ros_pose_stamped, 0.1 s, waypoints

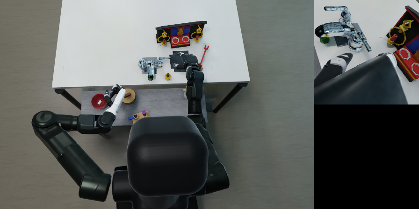R 625 -155 129, 51 58 -63, 85 -47 26, 47, tips -29 49 208, -22 111 202, -28 70 135, -50 80 129, -71 91 124. L 448 191 183, 82 31 -49, 29 -95 -11, 34, tips 11 56 214, 6 110 210, 19 64 148, 41 72 143, 64 83 142. Camera 33 -11 1188, 30 -2 -95, -6 -100 0
right_pose: {position: {x: 0.6248, y: -0.1552, z: 0.1293}, orientation: {x: -0.747, y: -0.506, z: -0.418, w: 0.108}}
right_gripper: {position: 0.0469}
right_thumb: {thumb_x: -0.0288, thumb_y: 0.0493, thumb_z: 0.2076}
right_index: {index_x: -0.0220, index_y: 0.1107, index_z: 0.2017}
right_middle: {middle_x: -0.0280, middle_y: 0.0698, middle_z: 0.1354}
right_ring: {ring_x: -0.0496, ring_y: 0.0795, ring_z: 0.1287}
right_little: {little_x: -0.0709, little_y: 0.0913, little_z: 0.1245}
left_pose: {position: {x: 0.4476, y: 0.1909, z: 0.1825}, orientation: {x: -0.856, y: -0.101, z: -0.492, w: 0.124}}
left_gripper: {position: 0.0345}
left_thumb: {thumb_x: 0.0113, thumb_y: 0.0558, thumb_z: 0.2142}
left_index: {index_x: 0.0062, index_y: 0.1102, index_z: 0.2096}
left_middle: {middle_x: 0.0191, middle_y: 0.0637, middle_z: 0.1481}
left_ring: {ring_x: 0.0414, ring_y: 0.0716, ring_z: 0.1435}
left_little: {little_x: 0.0639, little_y: 0.0831, little_z: 0.1419}

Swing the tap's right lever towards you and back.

right_pose: {position: {x: 0.6312, y: -0.1647, z: 0.1162}, orientation: {x: -0.754, y: -0.449, z: -0.453, w: 0.155}}
right_gripper: {position: 0.0436}
right_index: {index_x: -0.0219, index_y: 0.1110, index_z: 0.2017}
left_pose: {position: {x: 0.4476, y: 0.1909, z: 0.1826}, orientation: {x: -0.857, y: -0.099, z: -0.491, w: 0.125}}
left_gripper: {position: 0.0378}
left_thumb: {thumb_x: 0.0115, thumb_y: 0.0566, thumb_z: 0.2142}
left_index: {index_x: 0.0065, index_y: 0.1087, index_z: 0.2095}
